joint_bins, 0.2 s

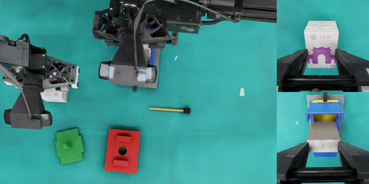R joints -9 26 -23 0 87 -93, 69 3 166, 0 -3 -100, 9 100 -3, 43. L joints 2 -4 45 0 50 95, 10 205 56, 0 0 -100, 5 100 0, 43. Camera -160 -6 800, 19 1 -98, 0 -100 -1

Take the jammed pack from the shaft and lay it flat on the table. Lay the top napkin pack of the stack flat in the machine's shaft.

129 132 102 126 153 130 110 128 128 128 128 128 128 110
